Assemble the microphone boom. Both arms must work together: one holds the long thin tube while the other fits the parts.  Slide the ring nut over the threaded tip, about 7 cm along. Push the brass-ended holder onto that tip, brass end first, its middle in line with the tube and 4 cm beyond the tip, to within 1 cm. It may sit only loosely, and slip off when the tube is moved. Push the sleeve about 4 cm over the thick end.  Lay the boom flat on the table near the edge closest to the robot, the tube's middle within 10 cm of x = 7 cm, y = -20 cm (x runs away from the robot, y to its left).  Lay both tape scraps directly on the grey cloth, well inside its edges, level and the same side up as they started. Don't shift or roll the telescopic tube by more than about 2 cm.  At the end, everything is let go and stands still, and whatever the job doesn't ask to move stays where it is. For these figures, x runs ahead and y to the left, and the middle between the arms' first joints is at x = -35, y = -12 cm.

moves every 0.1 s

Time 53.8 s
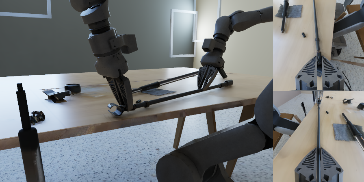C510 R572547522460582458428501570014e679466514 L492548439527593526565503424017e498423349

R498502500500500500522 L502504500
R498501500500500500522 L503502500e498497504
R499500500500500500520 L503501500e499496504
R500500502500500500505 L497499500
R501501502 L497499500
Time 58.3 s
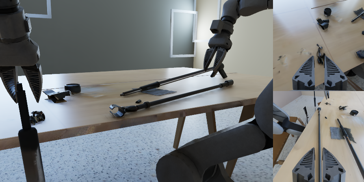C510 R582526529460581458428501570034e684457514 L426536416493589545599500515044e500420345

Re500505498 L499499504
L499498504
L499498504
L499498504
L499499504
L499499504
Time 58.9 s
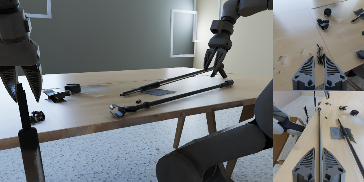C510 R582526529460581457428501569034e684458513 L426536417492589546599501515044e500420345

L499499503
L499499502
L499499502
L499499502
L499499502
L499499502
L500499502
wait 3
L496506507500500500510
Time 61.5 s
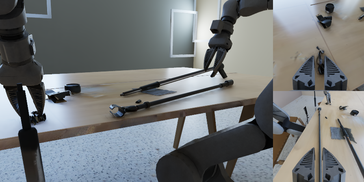C510 R582526529460581457428501569034e684458513 L424549425492588547599501516042e495426356

L501501497499500500494
L500502497499500500494
L500502497499500500494
L500502497499500500494
L500502496499500500494
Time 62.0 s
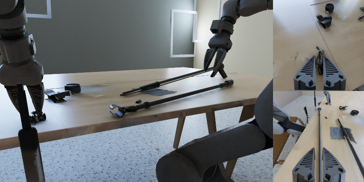C510 R582526529460581457428501569034e684458513 L424549425492588547599501515031e495426355

L500502496499500500494
L500502497499499500494
L500502497499500500494
L501501497499500500494
L501501498500500500494
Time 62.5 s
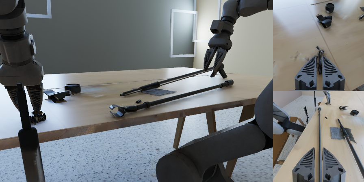C510 R582526529460581457428501569034e684458513 L424549425492588546599501516022e495426355

L500501498500500500494
L500501498499500500495
L500502498499500499507
L500502498
L501502498
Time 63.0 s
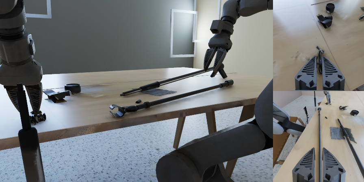C510 R582526529460581457428501569034e684458513 L423549425492588546599501516022e495426356

L502502498
L502502498
L502502498
L502502498
L502502498
L501501498
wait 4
L500496502
L499491506
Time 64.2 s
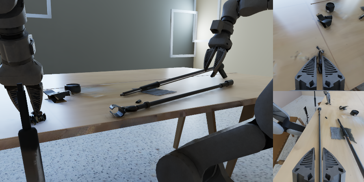C510 R582526529460581457428501569034e684458513 L424548425492589546599500516022e495425355

L501479510
L504468511
L511466517
L516470522
L529480533501501501500
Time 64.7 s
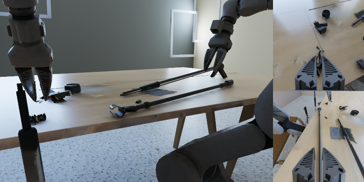C510 R582526529460581457428501569034e684458513 L431537432493589545599500516022e497420352

L539488542
L548494548501502501500
L551496550
L553497551501502500500
L554498551500503500500e494509514
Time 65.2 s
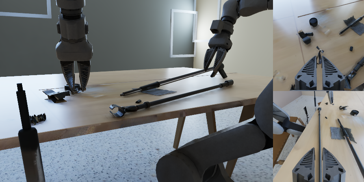C510 R582526529460581457428501569034e684458513 L452535452493588546599500514022e497418352

L555499551500503500500e493512519
L562510545498503499500
L559506547499503499500
L556500552500503500494
L556500552500503500495
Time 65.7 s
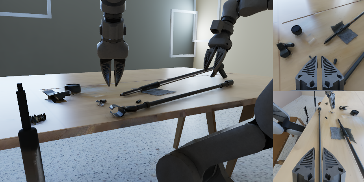C510 R582526529460581457428501569034e684458513 L480535479494589546599501511015e493423365

L500500500500500500494
L500500500500500500500
L501500502
L511498512
L501498504
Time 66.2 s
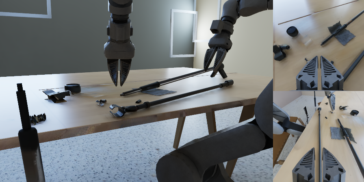C510 R582526529460581457428501569034e684458513 L483535481495589545599501510011e493423369

L500498503
L500498502
L500498502
hold
hold
L496500494500499500540
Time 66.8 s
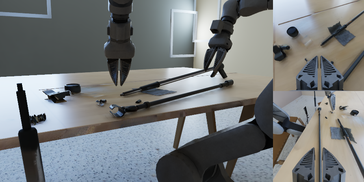C510 R582526529460581457428501569034e684458513 L483535481494589546599501511011e493423369

L492500485501498500540
L482501469501496500540
L476502457501495500527
L475502455501495500518
L478502460501495500507
